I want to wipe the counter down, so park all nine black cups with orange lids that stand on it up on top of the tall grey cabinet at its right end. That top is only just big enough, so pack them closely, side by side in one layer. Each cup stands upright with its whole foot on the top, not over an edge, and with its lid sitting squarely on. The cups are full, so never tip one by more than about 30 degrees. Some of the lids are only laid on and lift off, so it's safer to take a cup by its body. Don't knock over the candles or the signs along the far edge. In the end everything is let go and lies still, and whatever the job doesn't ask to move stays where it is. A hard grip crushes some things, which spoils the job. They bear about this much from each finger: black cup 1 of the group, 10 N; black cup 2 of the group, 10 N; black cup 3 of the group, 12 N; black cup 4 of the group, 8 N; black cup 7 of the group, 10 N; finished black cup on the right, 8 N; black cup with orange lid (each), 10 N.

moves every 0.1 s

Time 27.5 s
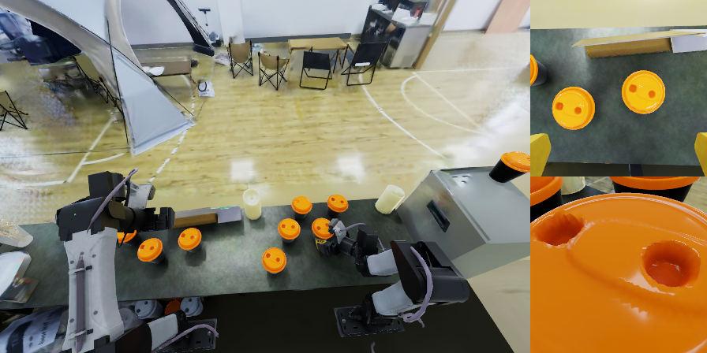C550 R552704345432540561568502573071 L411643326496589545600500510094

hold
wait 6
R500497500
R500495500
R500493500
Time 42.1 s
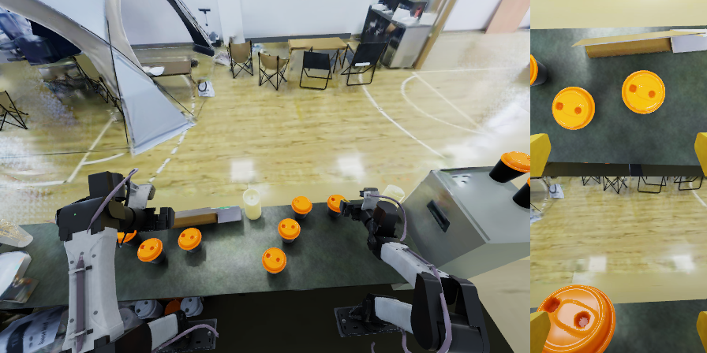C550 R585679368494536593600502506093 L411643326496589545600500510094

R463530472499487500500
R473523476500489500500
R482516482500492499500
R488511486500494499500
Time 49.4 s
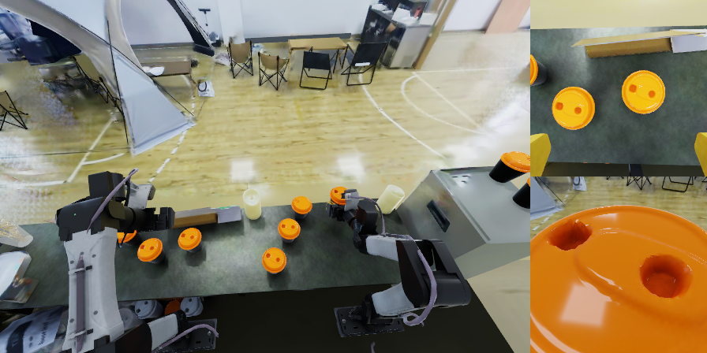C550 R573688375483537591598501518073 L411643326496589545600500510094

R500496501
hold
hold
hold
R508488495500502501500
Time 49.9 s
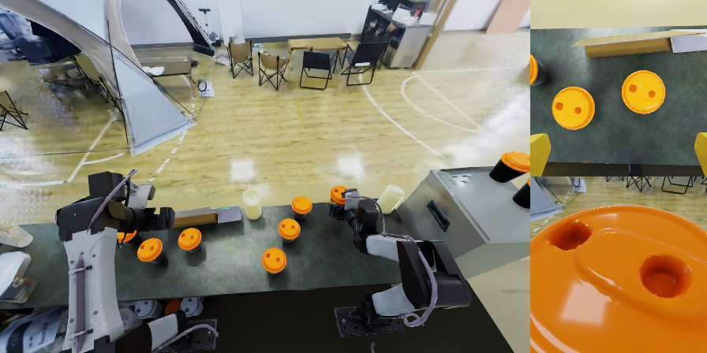C550 R573688375483537591598501518073 L411643326496589545600500510094

R517476490500505501500
R531460484502510500500
R541452482504514500500
R548451479504516500500
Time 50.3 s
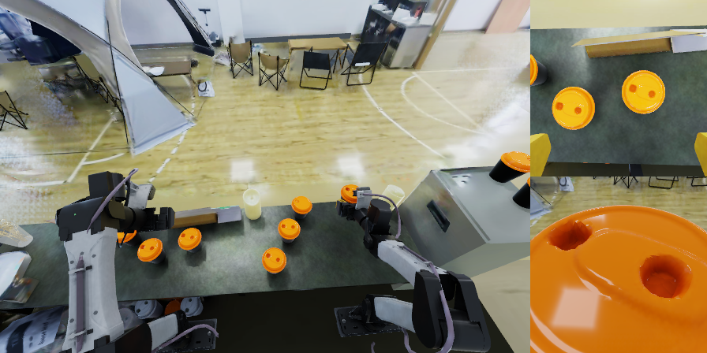C550 R582676369492538592600502508073 L411643326496589545600500510094

R552453477503517499500
R554455476502518499500
R553455475502518499500
R553455475502518499500
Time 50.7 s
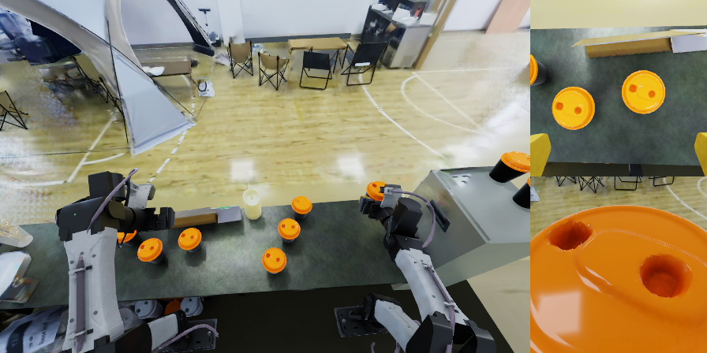C550 R600661361511538592599502488073 L411643326496589545600500510094

R554456474502517499500
R553457474502517499500
R552458474502516499500
R550459474501514499500
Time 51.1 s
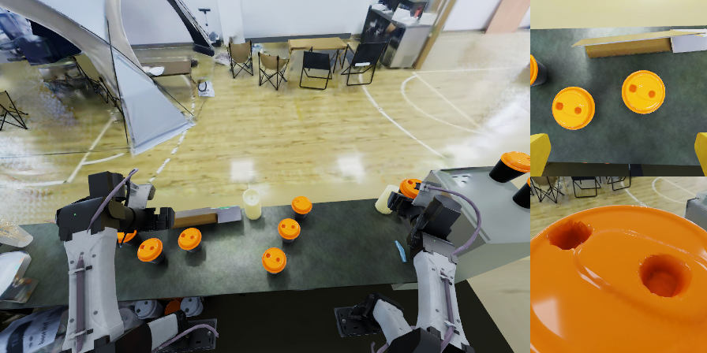C550 R620647351532537587594502465073 L411643326496589545600500510094

R550459474501512499500
R550461476500511499500
R550465478499510499500
R551468480499509500500
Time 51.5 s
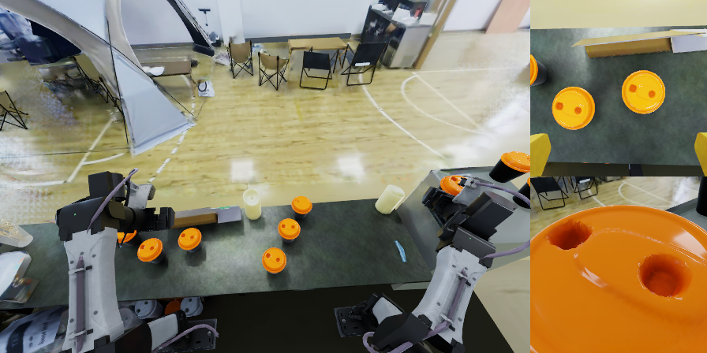C550 R638631342548535580585502448073 L411643326496589545600500510094

R552468480499509500500
R547477483499507500500
R542486486499505500500
R539493488498504501500
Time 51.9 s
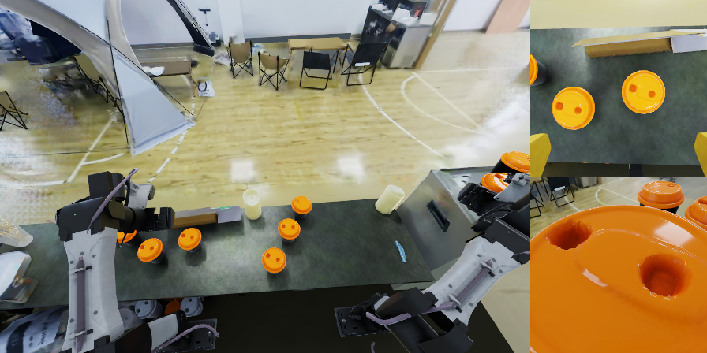C550 R654621335558535574578502438073 L411643326496589545600500510094

R529498493498502501500
R531502493498502500500
R535505491499503501500
R543507488499504501500
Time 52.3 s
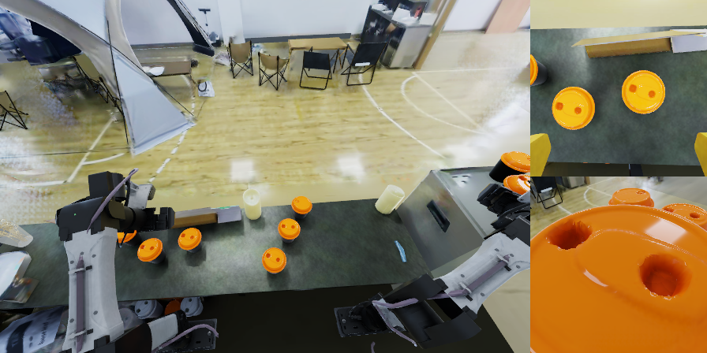C550 R665619331562535570574502433073 L411643326496589545600500510094

R535507492499503501500
R535506493499502500500
R538504492499502499500
R545505489499503499500
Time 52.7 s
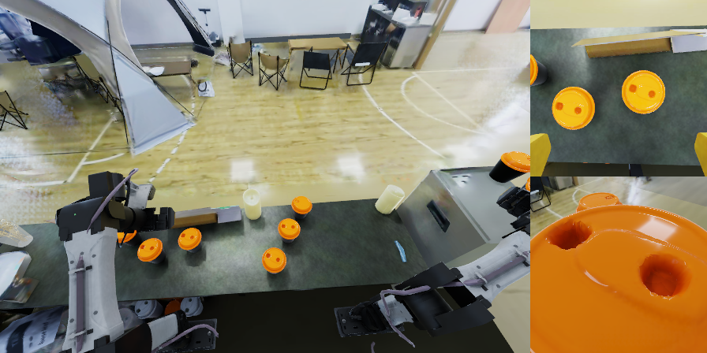C550 R677619327567535566570502428073 L411643326496589545600500510094

R536508492
R536511494499501501500
R539511494499501500500
R545513492499501500500
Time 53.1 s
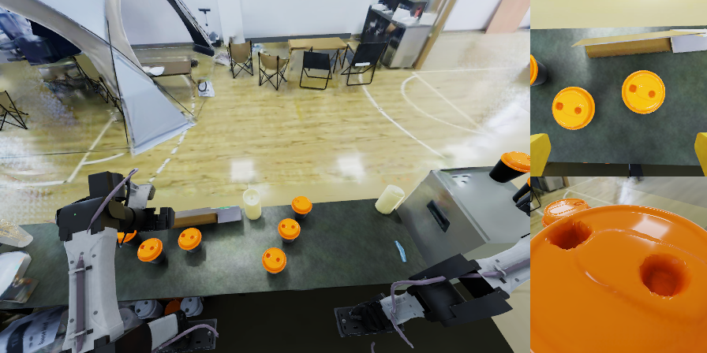C550 R688620325569535563567502425073 L411643326496589545600500510094

R537515493
R535521496499500501500
R535522498
R535524498499500500500
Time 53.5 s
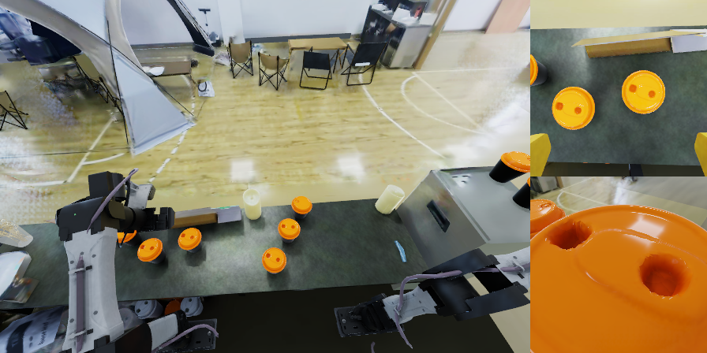C550 R699624323571535561565502424073 L411643326496589545600500510094

R531529498
R524528500
R520524501
R515522500
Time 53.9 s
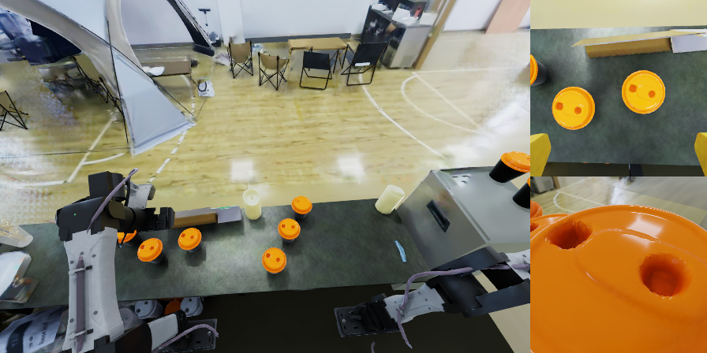C550 R705628323572535561564502423073 L411643326496589545600500510094

R513524500
R513524500499498502500
R512526500499498502500
R512528500499498503500
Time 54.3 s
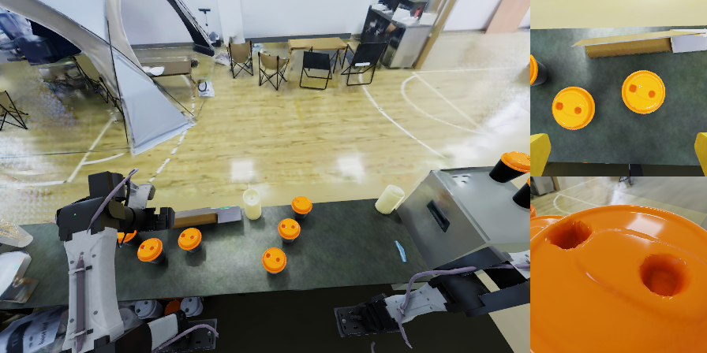C550 R707629323572533561564501423073 L411643326496589545600500510094

R511531500498498504500
R511533500498498504500
R510531500498498504500
R508530500498498504500
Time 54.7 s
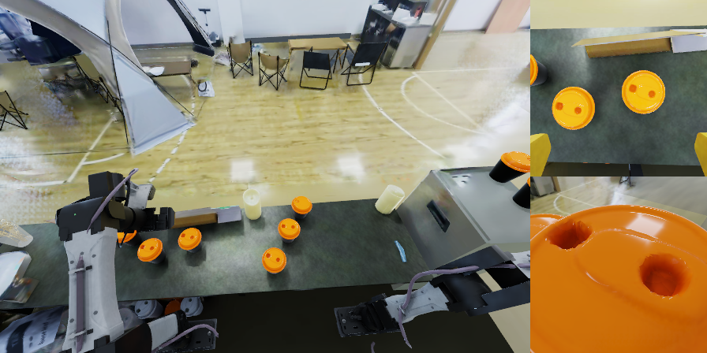C550 R709630324572532561564500424073 L411643326496589545600500510094

R506529500498498505500
R506528500498499505500
R506528499498499505500
R506528499498499505500
R505525499498499504500
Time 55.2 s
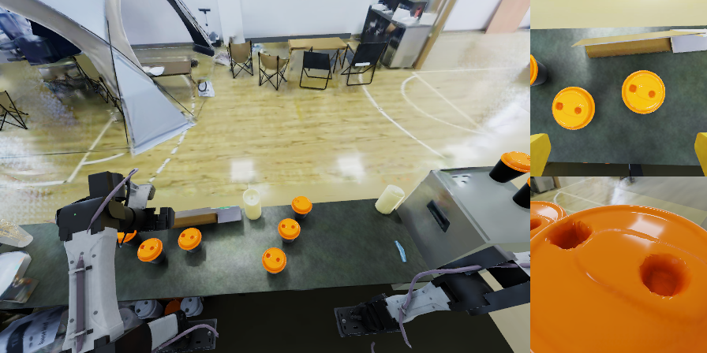C550 R710635324571535561565501424073 L411643326496589545600500510094

R502517500499499503500
R500506501
hold
R500498500
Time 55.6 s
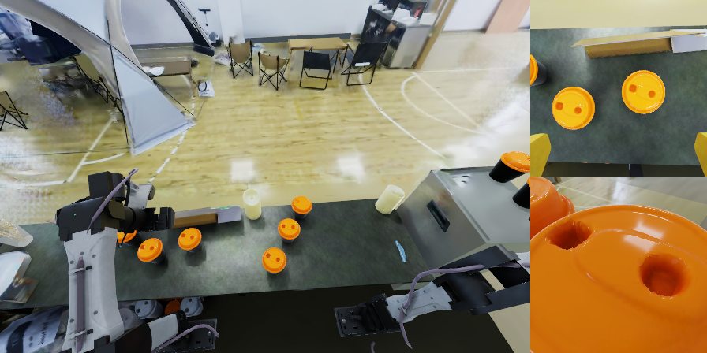C550 R710638324570537561565502424073 L411643326496589545600500510094

hold
hold
R500499500500500500509
R500499500500500500509
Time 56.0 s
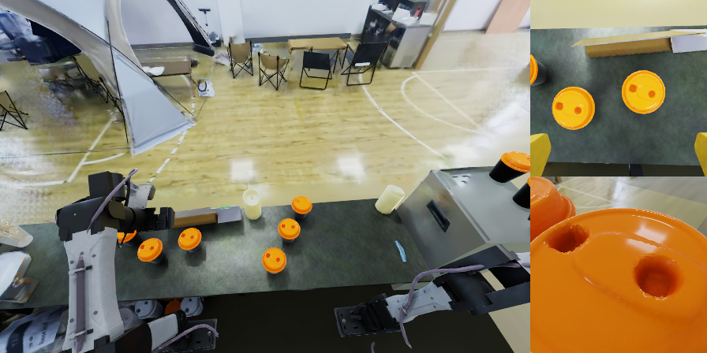C550 R710638324570537561566502424079 L411643326496589545600500510094

R500499500500500499505
hold
hold
hold
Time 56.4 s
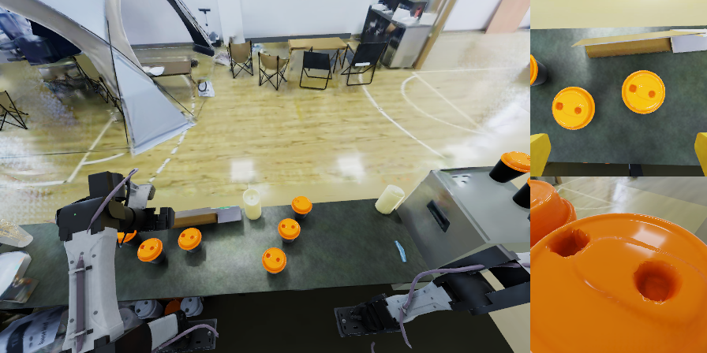C550 R711637324570536562566501425081 L411643326496589545600500510094

R492494494
R485487488
R477479484
R470467484
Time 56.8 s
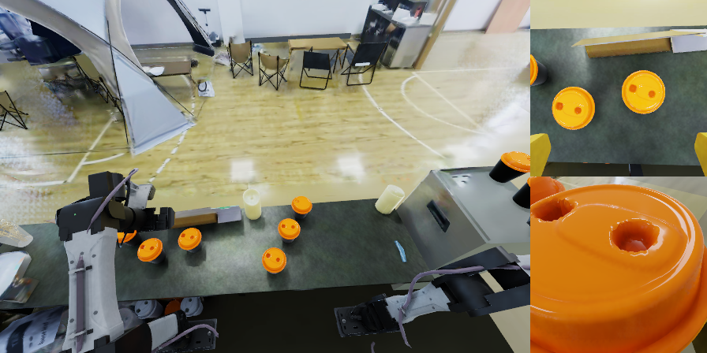C550 R708638320569539560565503424081 L411643326496589545600500510094

R461455485501499496500
R455452485501499496500
R450451486501499496513
R447452487501499496513
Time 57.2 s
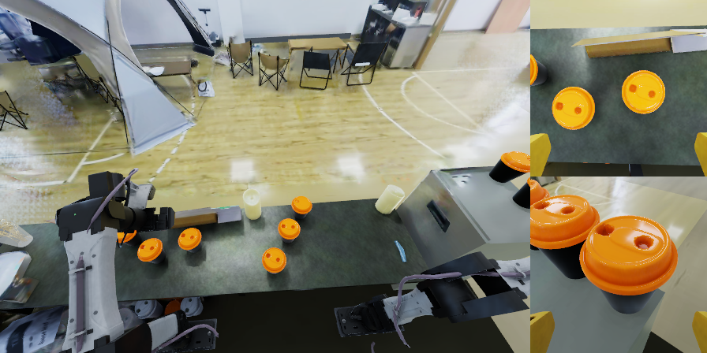C550 R695626314570538561565503424091 L411643326496589545600500510094

R445454490501499497506
R445455491501499497500
R452457494501499496500
R458456495501499494500
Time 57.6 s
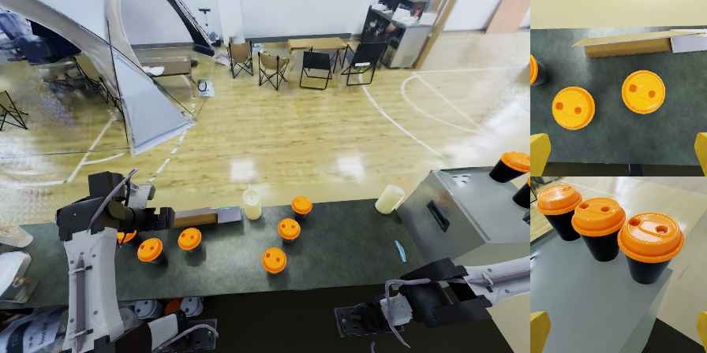C550 R679617310568540561565505424093 L411643326496589545600500510094

R473462497501500493500
R484470498501500494500
R491479499500500495500
R493484499500500496500
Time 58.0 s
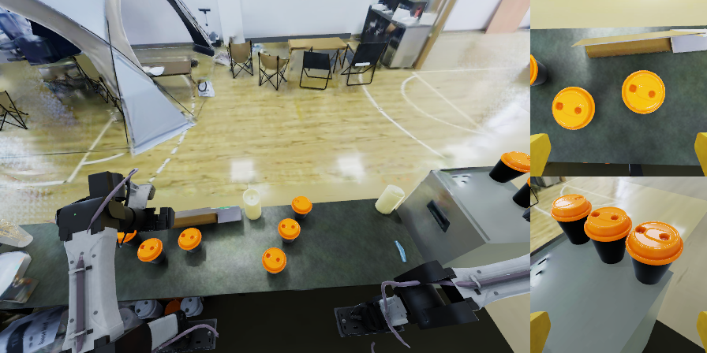C550 R675613310569539561565504424093 L411643326496589545600500510094

R494484499500500496500
R494484499500500496500
R495485500500500496500
R496489500
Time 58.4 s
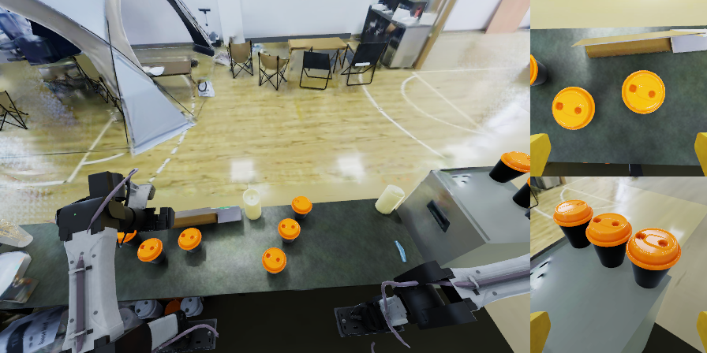C550 R674610310570537562565502424093 L411643326496589545600500510094

R497494500
R498497500
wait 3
R499501503
R498505511500497500500
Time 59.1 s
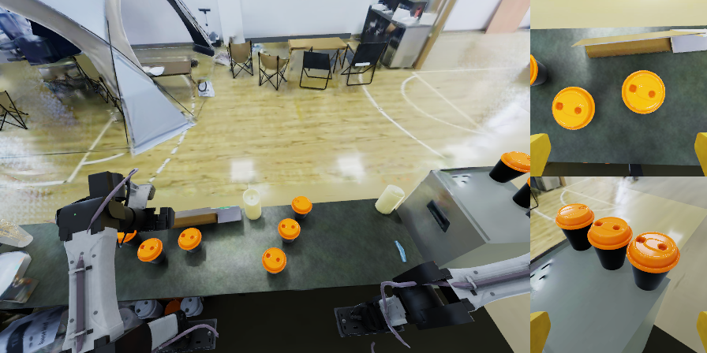C550 R673608310570536562566501425093 L411643326496589545600500510094

R495510522500493500500
R491518536500489501500
R486530550500485503500
R479540560499481504500
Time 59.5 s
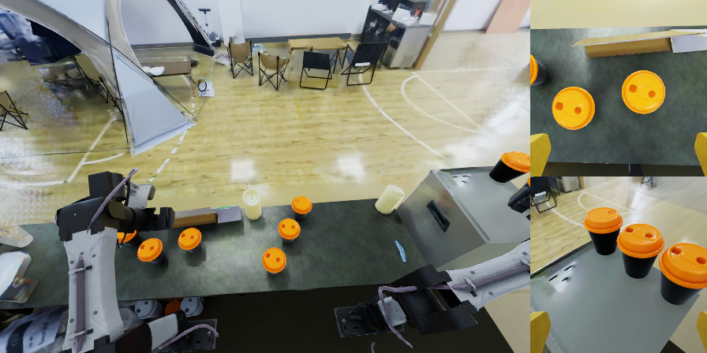C550 R669610322562533571575500434093 L411643326496589545600500510094

R470546568499478504500
R459550573499475504500
R446553575498473504500
R432557574498471504500
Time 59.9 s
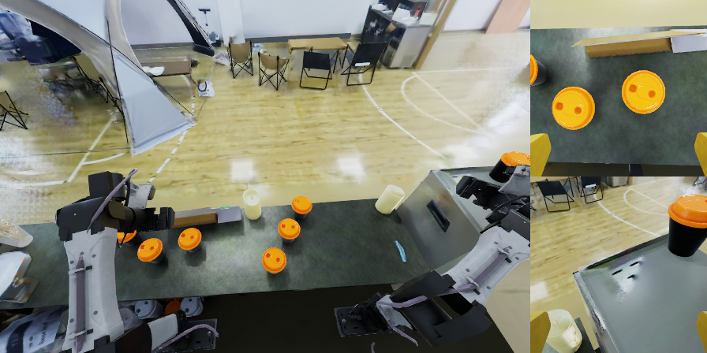C550 R653623347539534586591500459093 L411643326496589545600500510094

R419560570498469503500
R407563563498467503500
R396565552497466503500
R387567539496465503500
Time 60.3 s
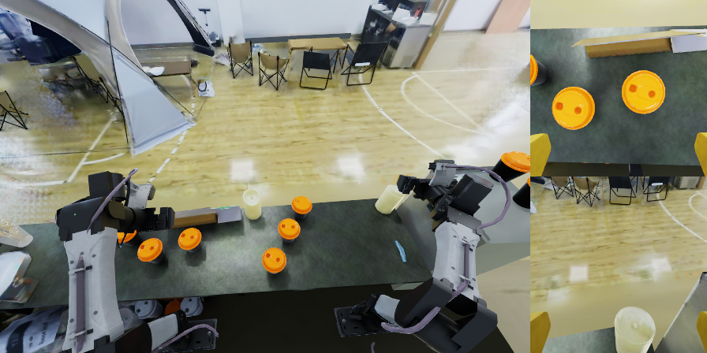C550 R620640367504533594600499496093 L411643326496589545600500510094

R382567525496465503500
R380566509497466502500
R382565494497466502500
R387564479496467502500
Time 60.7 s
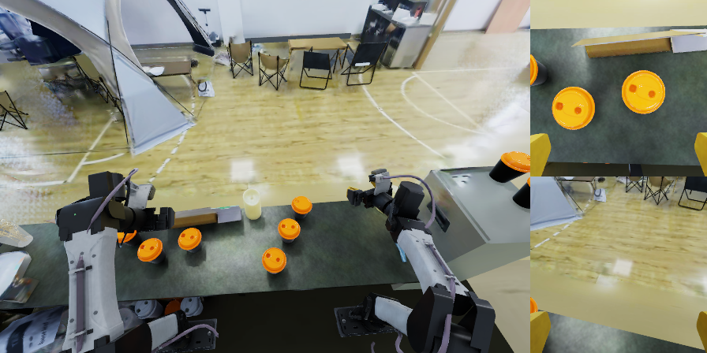C550 R580657370467533588593499536093 L411643326496589545600500510094

R396561467495469502500
R405558456495470501500
R417553450496472501500
R429549446496474500500
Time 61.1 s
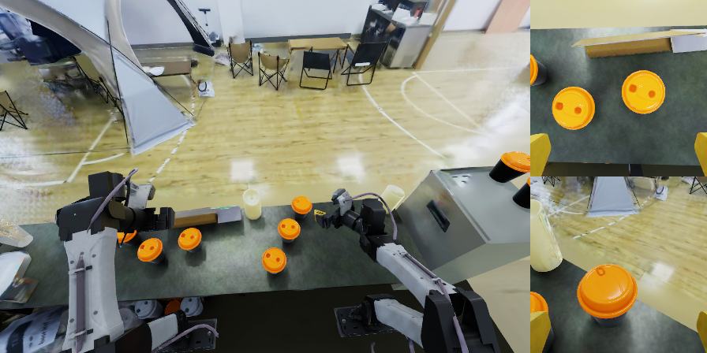C550 R548672357439534572576500565093 L411643326496589545600500510094

R442545445496477500500
R454540448496480500500
R465534454496484500500
R475529462496487499500
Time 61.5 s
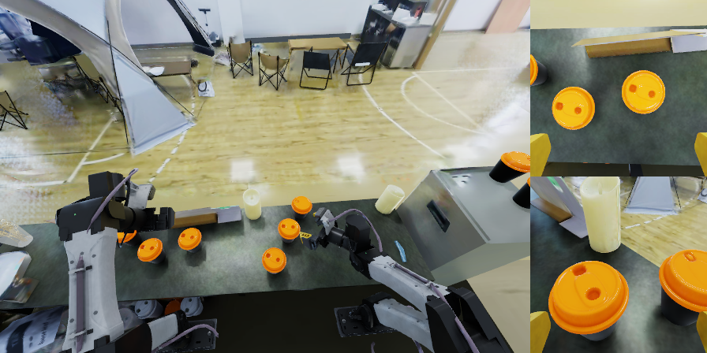C550 R533681342425534557560500580093 L411643326496589545600500510094

R485522472497491499500
R494517482497495500500
R498514487497497500500
R499514489497498500500
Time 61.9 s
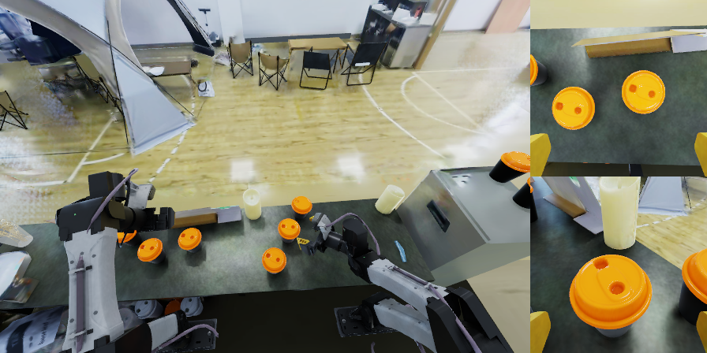C550 R531682339423534554557500582093 L411643326496589545600500510094

R499514489497498500500
R499514490496498499500
R499514489496498499500
R499511492497498500500
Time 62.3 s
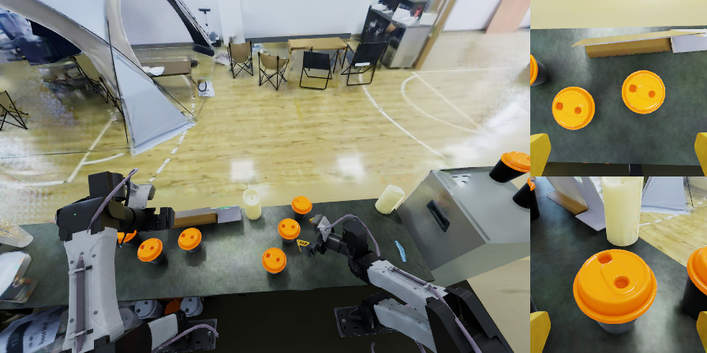C550 R531684337422535553556501583093 L411643326496589545600500510094

R499508494
R499503497
R499502499
hold
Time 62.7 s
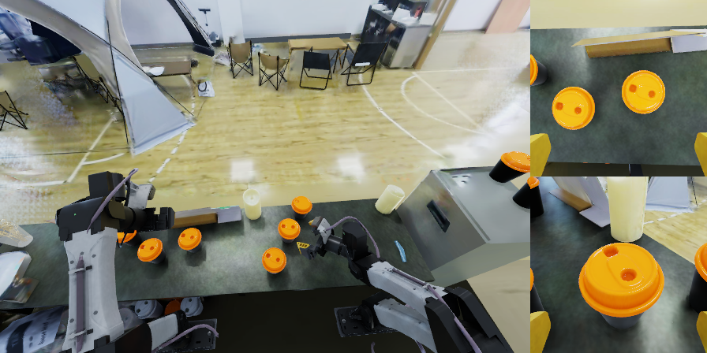C550 R531685336422535551555501583093 L411643326496589545600500510094

hold
hold
R500502500
hold
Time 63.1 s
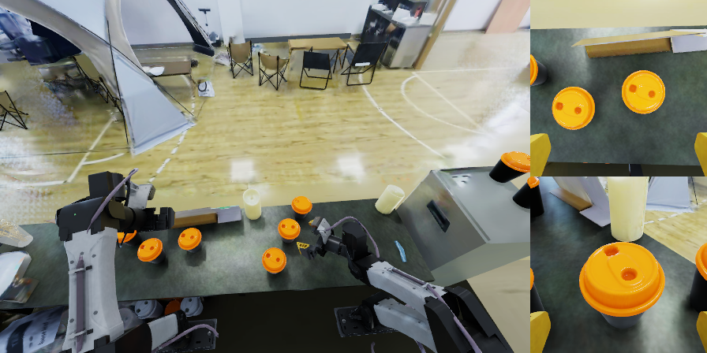C550 R531686336422535551555501583093 L411643326496589545600500510094

hold
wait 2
R497508503
R494516504
R493522505
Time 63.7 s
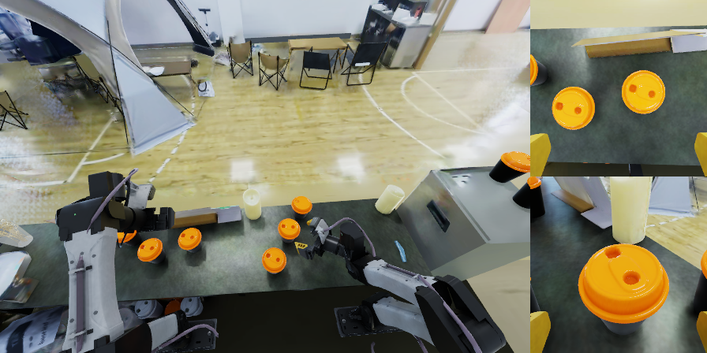C550 R529688337420533550554501584093 L411643326496589545600500510094

R495523505497502498500
R496518507498503498500
R496516508499503499500
R497514508499504499500
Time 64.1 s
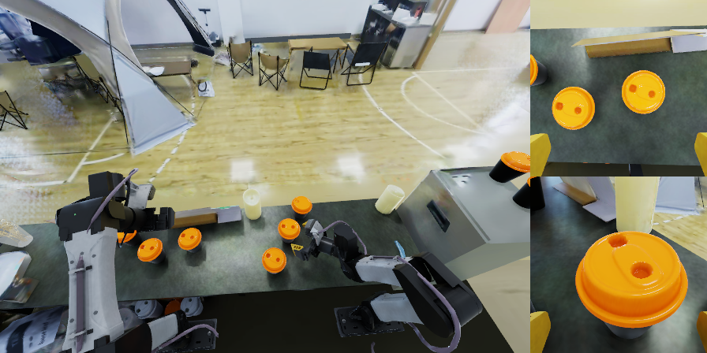C550 R526693338420534549552501585093 L411643326496589545600500510094

R497514507498504499500
R498512508499504499500
R498511509499503499500
R497510509499503498500
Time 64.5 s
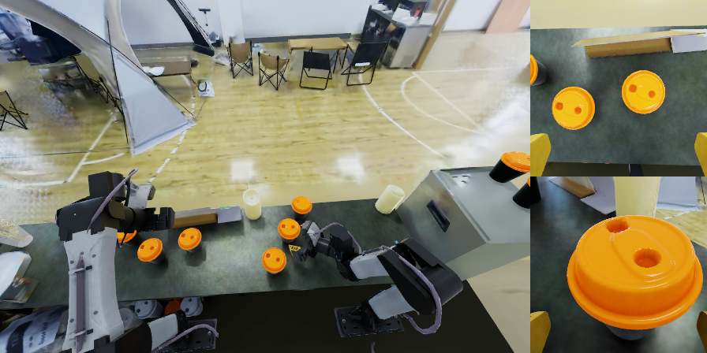C550 R524698338420536549553503585093 L411643326496589545600500510094

R495508511500503499500
R492505514501503500500
R492504516501504500500
R493499517502504500500
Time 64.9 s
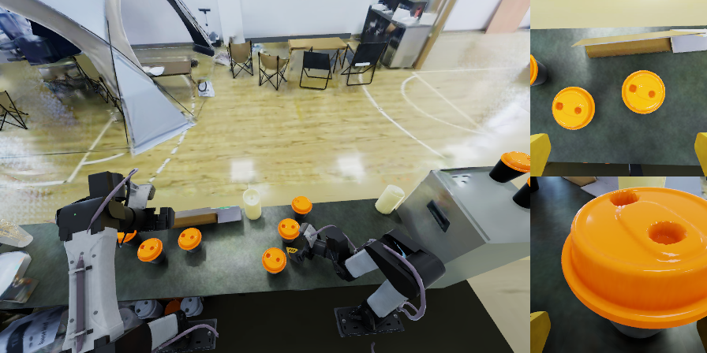C550 R522703338421538547553504585093 L411643326496589545600500510094

R493496518503504501500
R493496518504503501500
R493497518503503500500
R493497517503503500500
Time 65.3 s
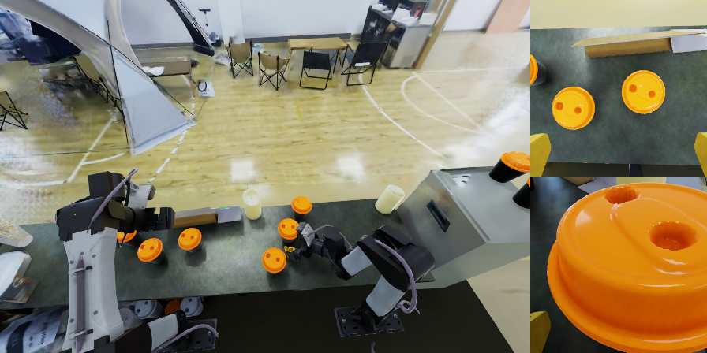C550 R520704340421538548553503585093 L411643326496589545600500510094

R492496518503503501500
R493497517503503501500
R495495515503503501500
R497493514503503500500
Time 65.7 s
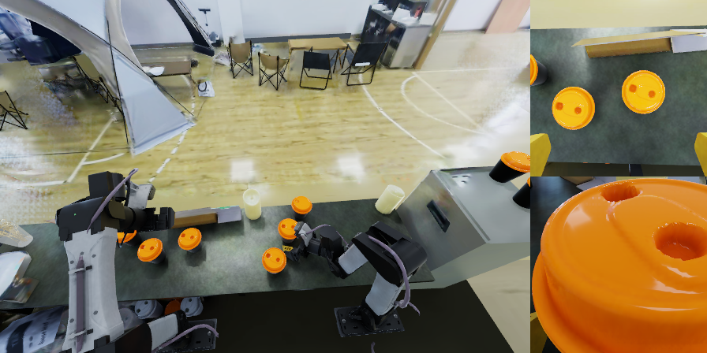C550 R519705341421538548553503585093 L411643326496589545600500510094

R498492513503503500500
R498492513503503501500
R498492513503503501500
R499494510502502500500
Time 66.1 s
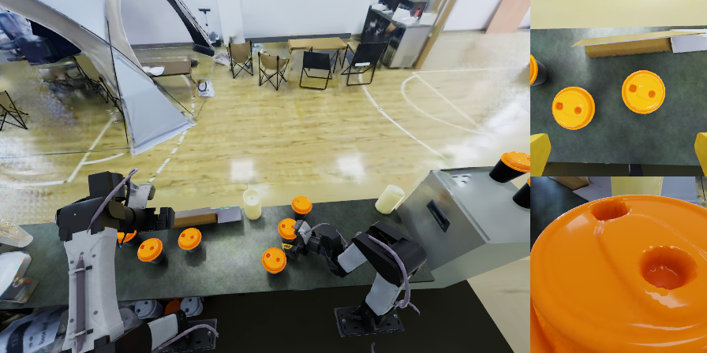C550 R518704343421536550554502584093 L411643326496589545600500510094

R500497506
R500499503
R500498502
hold
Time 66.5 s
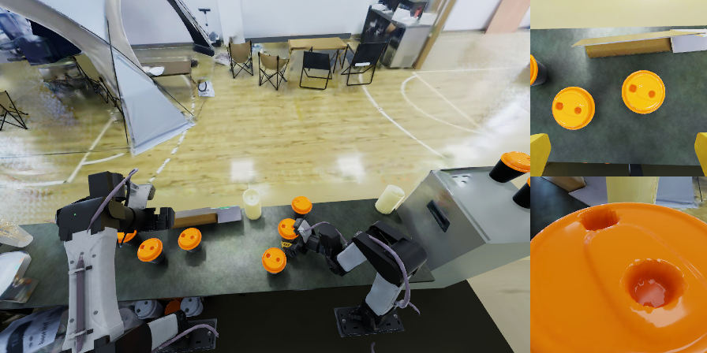C550 R518704344422536551555502584093 L411643326496589545600500510094

hold
hold
hold
hold
R500499500500500501478
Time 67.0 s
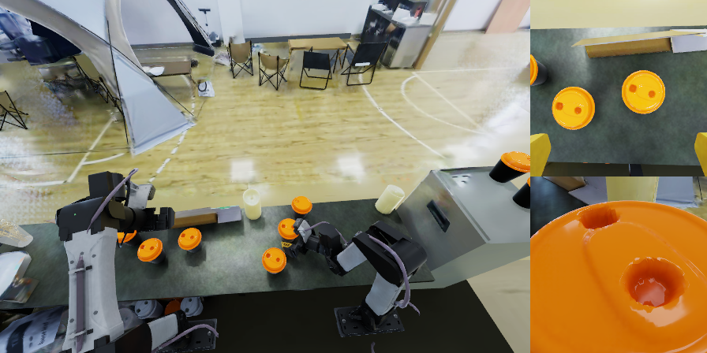C550 R518704344422537551555502584088 L411643326496589545600500510094

R500498500500500501478
R500499500500500500489
hold
hold
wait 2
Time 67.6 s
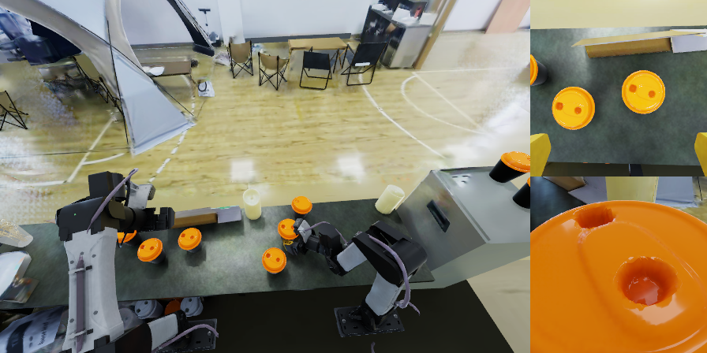C550 R518704344422537551555502584072 L411643326496589545600500510094

hold
hold
hold
R500497500
R500495500
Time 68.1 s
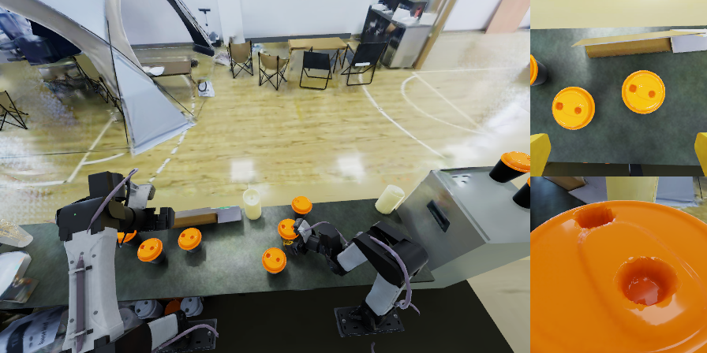C550 R518703344422537550555502584072 L411643326496589545600500510094

R500492501
R500490501
R499492501
R499495501
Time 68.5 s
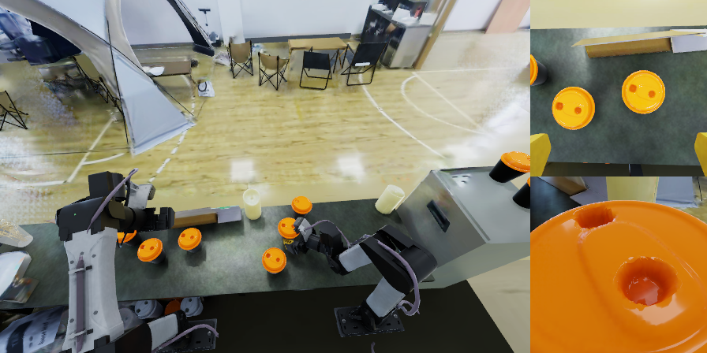C550 R518701344422537551555502584072 L411643326496589545600500510094

hold
hold
hold
R500492501
R500484501
